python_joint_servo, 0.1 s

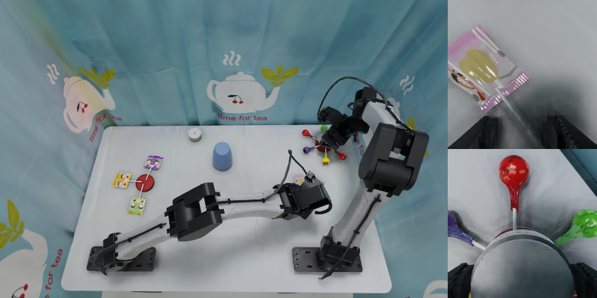R joints -17 118 86 -50 -18 -65, 417 -382 55, 24 26 -94, 75 -66 1, 63. L joints -76 146 117 -29 -20 -28, 201 -265 16, 45 -41 -79, -68 -74 -1, 33. Camera -106 -8 874, 50 1 -87, 0 -100 -1
right.servo_j([-0.295, 2.052, 1.509, -0.867, -0.320, -1.134])
right.gripper.move(0.063)
left.servo_j([-1.325, 2.540, 2.049, -0.510, -0.345, -0.489])
left.gripper.move(0.033)

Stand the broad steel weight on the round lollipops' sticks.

right.servo_j([-0.294, 2.078, 1.484, -0.845, -0.313, -1.135])
right.gripper.move(0.022)
left.servo_j([-1.323, 2.546, 2.046, -0.513, -0.344, -0.494])
left.gripper.move(0.034)
